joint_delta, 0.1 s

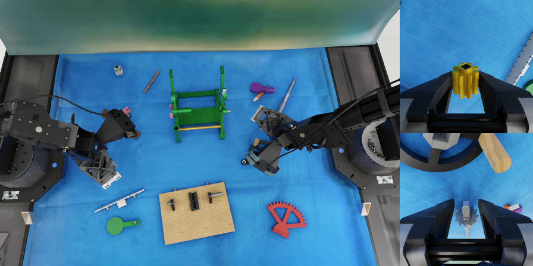R joints 1 5 52 -43 43 -20, 97 -224 23, 48 -1 -88, 50 82 27, 29. L joints -4 -14 52 -1 51 -42, -19 246 65, 0 -1 -100, -78 -63 1, 27. Camera -207 3 771, 36 -1 -93, -3 -100 0

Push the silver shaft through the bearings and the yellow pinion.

R500500498503502498497 L500500500500500500488
